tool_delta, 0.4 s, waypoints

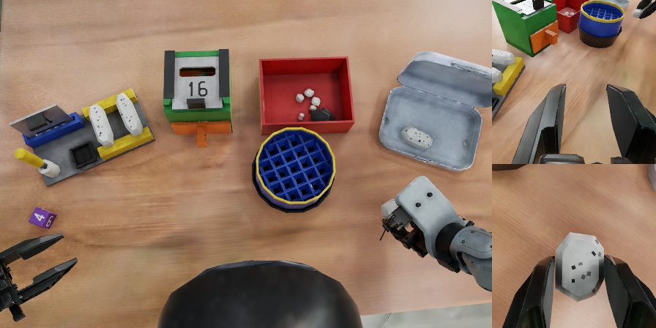R 234 644 86, -32 85 43, 78 -2 63, 34. L -232 538 24, 79 34 51, 56 -7 -82, 32. Camera 689, 0 97 25, 100 0 0

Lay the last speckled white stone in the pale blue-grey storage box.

R527624487494501519466 L500500500500500500499
